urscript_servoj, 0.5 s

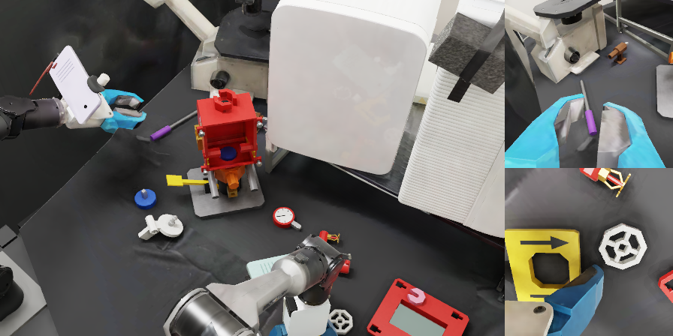R joints -6 90 -54 1 59 77, 240 -316 8, 0 -1 -100, 75 -66 1, 106. L joints 17 83 -54 -69 31 -125, 475 261 142, 83 -30 -46, -43 -88 -20, 23. Camera -191 -482 1119, 53 34 -78, 54 -84 0
servoj([-0.1068, 1.5787, -0.9366, 0.0245, 1.0279, 1.3518]) # right
rq_move(54) # right
servoj([0.2959, 1.4528, -0.9420, -1.2033, 0.5366, -2.1758]) # left
rq_move(212) # left

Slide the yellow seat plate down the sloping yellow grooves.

servoj([-0.1077, 1.5832, -0.9431, 0.0261, 1.0304, 1.3520]) # right
rq_move(158) # right
rq_move(210) # left
